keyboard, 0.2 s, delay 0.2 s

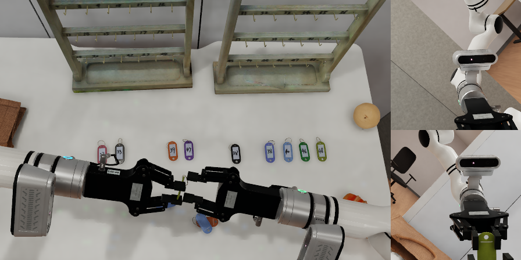R 22 584 127, -98 0 19, 13 -70 70, 35. L -4 569 116, 98 17 -9, -18 70 -69, 21. Camera 866, 4 93 36, 100 -4 0

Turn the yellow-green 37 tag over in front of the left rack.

R> d12 r1 s2 q1 L> a10 f20 w14 i3 q1 j4 x5
